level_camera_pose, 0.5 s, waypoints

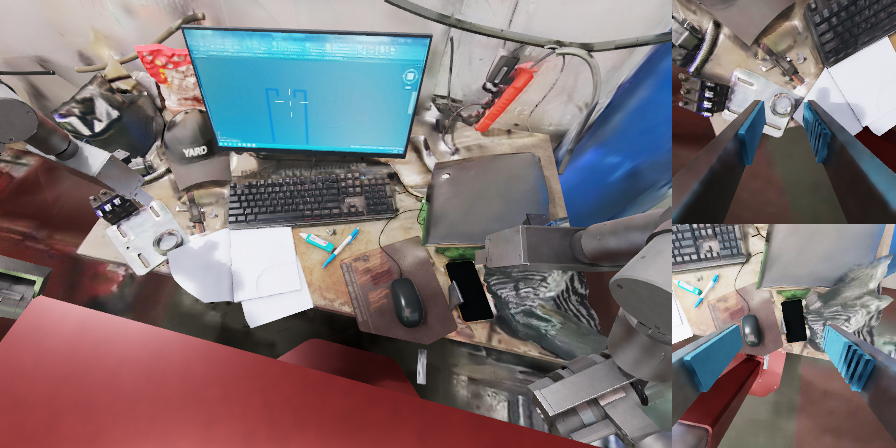R 280 465 217, 1 94 35, 100 0 -3, 74. L -401 533 386, 8 98 19, 92 0 -40, 35. Base. Head 15 60. Camera 724, 1 86 52, 100 -1 0
R570616304501594535600500497074 L400633346508598519592500460035 B500500500 E500500

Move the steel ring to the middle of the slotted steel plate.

L402659347503600505599497511034
